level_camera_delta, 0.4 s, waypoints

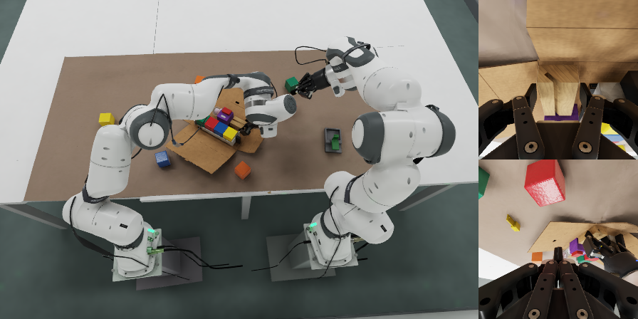R 242 962 780, -70 70 9, -12 0 -99, 0. L 30 1086 688, -45 85 28, -52 0 -86, 58. Camera 1111, 1 90 43, 100 -1 0

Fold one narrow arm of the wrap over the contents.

R486500473500500500499 L510446493499500499499
